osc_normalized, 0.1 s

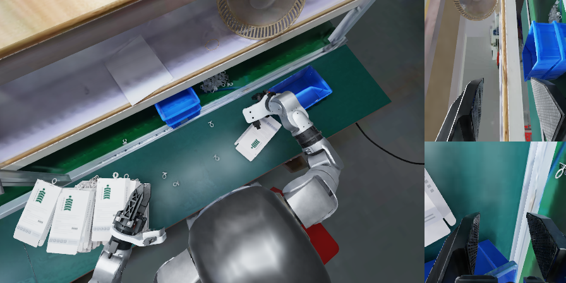R 286 -274 57, 48 2 -88, 88 2 48, 40. L 185 145 235, 64 -77 0, 0 1 -100, 41. Camera 112 7 717, 19 -11 -97, -50 -87 0

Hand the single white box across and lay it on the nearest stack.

[0.000, 0.000, 0.000, 0.000, 0.000, 0.000, 0.02, 0.000, 0.000, 0.000, 0.000, 0.000, 0.000, 0.02]
